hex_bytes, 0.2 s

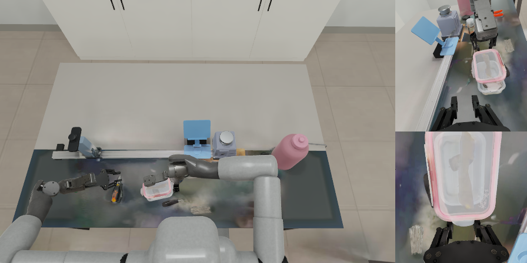R -104 1168 255, -14 99 -2, -21 -1 98, 35. L -343 1069 268, 86 41 30, 24 18 -95, 26. Camera 1262, 1 91 42, 100 -1 0

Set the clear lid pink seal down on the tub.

7E77EC8AE800800800FFF800800800800800800A3F
